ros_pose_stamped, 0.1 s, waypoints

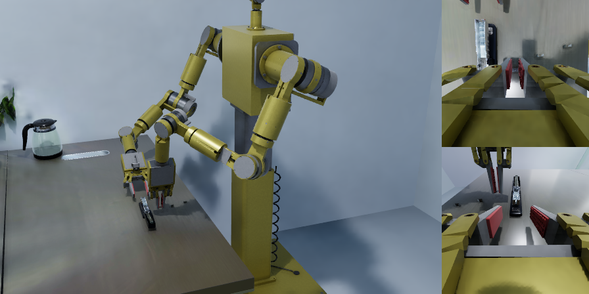R 475 11 36, 3 91 -41, 100 -3 0, 48. L 427 126 35, -2 -35 -94, -100 4 1, 11. Base. Camera 810 1784 872, -33 -88 -34, -94 35 0
right_pose: {position: {x: 0.4746, y: 0.0107, z: 0.0358}, orientation: {x: -0.603, y: -0.584, z: -0.391, w: 0.376}}
right_gripper: {position: 0.0476}
left_pose: {position: {x: 0.4275, y: 0.1260, z: 0.0352}, orientation: {x: 0.682, y: -0.710, z: 0.120, w: 0.129}}
left_gripper: {position: 0.0109}
base: {forward: 0.0000, left: 0.0000, turn_left: 0.000}

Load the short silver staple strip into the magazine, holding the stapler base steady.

right_pose: {position: {x: 0.4745, y: 0.0105, z: 0.0329}, orientation: {x: -0.604, y: -0.583, z: -0.393, w: 0.374}}
right_gripper: {position: 0.0497}
left_pose: {position: {x: 0.4271, y: 0.1263, z: 0.0327}, orientation: {x: 0.683, y: -0.709, z: 0.121, w: 0.130}}
left_gripper: {position: 0.0049}
base: {forward: 0.0002, left: 0.0001, turn_left: 0.000}
